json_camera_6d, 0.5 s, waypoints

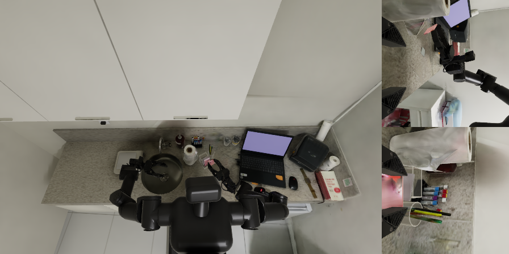R 163 278 1428, -49 -58 65, 86 -43 27, 50. L -186 329 1335, 97 25 3, -20 83 -53, 64. Camera 1460, -1 -54 -84
{"right": {"position": [0.163, 0.278, 1.428], "rotation": [-0.122, -0.694, -0.710, 0.865, -0.425, 0.267], "gripper": 0.050}, "left": {"position": [-0.186, 0.329, 1.335], "rotation": [0.158, -0.503, -0.850, -0.201, 0.826, -0.526], "gripper": 0.064}}

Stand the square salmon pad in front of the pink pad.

{"right": {"position": [0.151, 0.273, 1.454], "rotation": [-0.086, -0.645, -0.759, 0.865, -0.427, 0.265], "gripper": 0.035}, "left": {"position": [-0.186, 0.329, 1.335], "rotation": [0.158, -0.502, -0.850, -0.201, 0.827, -0.525], "gripper": 0.065}}
